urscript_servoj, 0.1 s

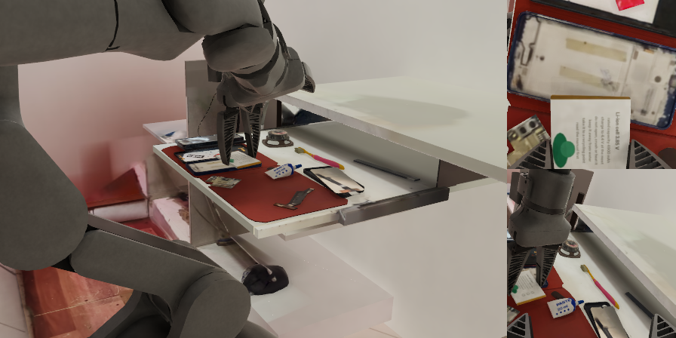R joints -154 -45 52 -144 33 -9 35, 383 -210 224, 67 62 -41, 74 -59 32, 93. L joints -28 6 132 -90 96 -50 26, 462 26 48, -1 1 -100, 100 5 -1, 60. Camera -140 -875 389, 55 77 -33, 82 -58 0
servoj([-2.6827, -0.7823, 0.9117, -2.5133, 0.5809, -0.1492, 0.6081]) # right
rq_move(57) # right
servoj([-0.4824, 0.1006, 2.3014, -1.5684, 1.6671, -0.8642, 0.4599]) # left
rq_move(128) # left

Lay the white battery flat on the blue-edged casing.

rq_move(53) # right
servoj([-0.5171, 0.1517, 2.3707, -1.6067, 1.8258, -0.7346, 0.5646]) # left
rq_move(136) # left
